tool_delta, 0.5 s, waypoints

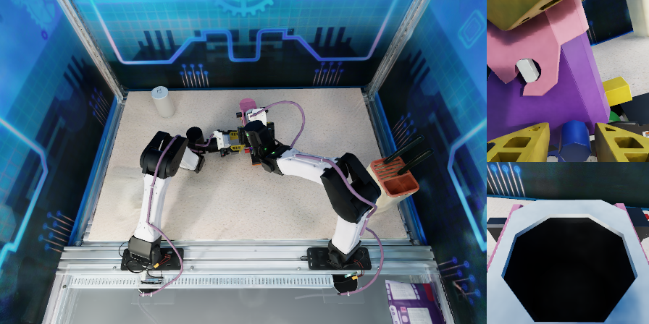R 26 793 596, -14 43 89, 99 -1 16, 73. L -19 876 588, 99 -1 15, 14 36 -92, 32. Camera 951, -1 87 49, 100 2 0

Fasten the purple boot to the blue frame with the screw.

R500500500500500500488 L498501500500499391492
